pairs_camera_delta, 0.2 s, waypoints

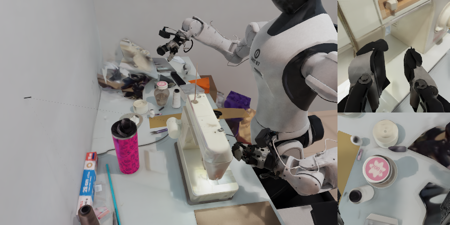R -38 -317 1344, -69 72 5, -48 -51 72, 120. L 254 131 872, -79 -30 53, 61 -47 64, 18. Camera 819, 0 -81 -58

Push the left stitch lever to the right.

L: position x=-4 y=-31 z=-11 rotation rx=+1.5 ry=+2.0 rz=+5.1 grip=+6
